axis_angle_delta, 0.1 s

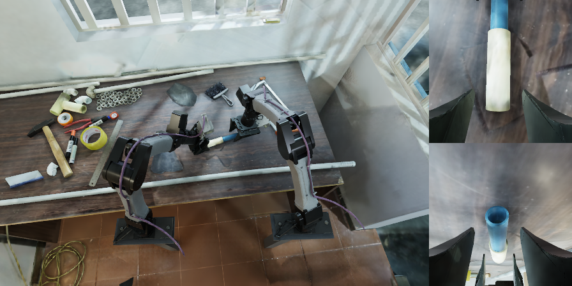R 390 -66 23, -7 20 -98, -95 -31 1, 52. L 348 64 30, 24 -77 -59, -95 -30 1, 55. Camera -147 20 984, 46 1 -89, -3 -100 -2

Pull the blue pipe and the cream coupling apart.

right position: 0.0 -0.2 -0.7; rotation: -0.49 0.87 0.02 0.3; gripper: 5.2
left position: 0.0 0.1 -0.8; rotation: 0.15 0.91 0.39 0.5; gripper: 5.5
